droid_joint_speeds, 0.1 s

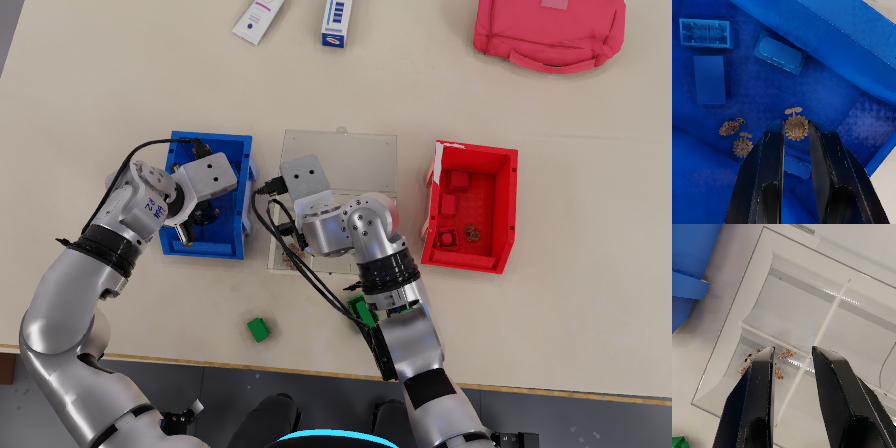R joints -80 9 -1 41 67 87 -55, 325 79 61, 30 30 -91, 48 -87 -13, 21. L joints -78 64 -70 23 -35 42 -55, 330 219 46, 18 -27 -95, -82 -57 1, 13. Camera 112 6 767, 30 4 -95, 13 -99 0

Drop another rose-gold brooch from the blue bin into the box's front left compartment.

[-0.36, -0.41, 0.50, 0.36, -0.22, 0.03, 0.92, 0.75, -0.21, 0.23, -0.02, -0.52, -0.05, 0.47, -0.12, 1.00]
